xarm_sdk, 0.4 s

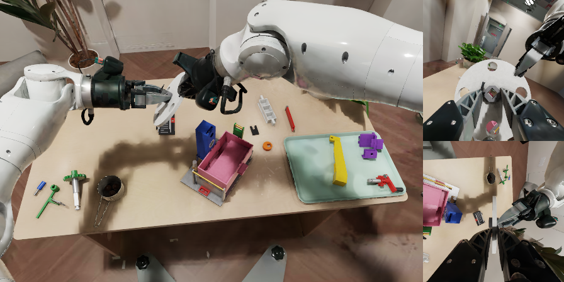R 509 55 357, 30 56 -77, 16 77 62, 8. L 536 110 310, 8 -97 -22, -88 -18 45, 29. Camera 83 16 816, 53 -2 -85, -5 -100 0
right.set_servo_cartesian([509.5, 55.1, 357.0, 141.4, 8.1, 162.0])
right.set_gripper_position(81)
left.set_servo_cartesian([536.3, 110.0, 310.1, 116.0, -60.0, -18.0])
left.set_gripper_position(304)

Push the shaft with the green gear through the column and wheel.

right.set_servo_cartesian([509.4, 55.0, 356.6, 141.3, 8.1, 162.0])
right.set_gripper_position(0)
left.set_servo_cartesian([534.9, 117.6, 312.2, 117.3, -60.8, -19.8])
left.set_gripper_position(418)
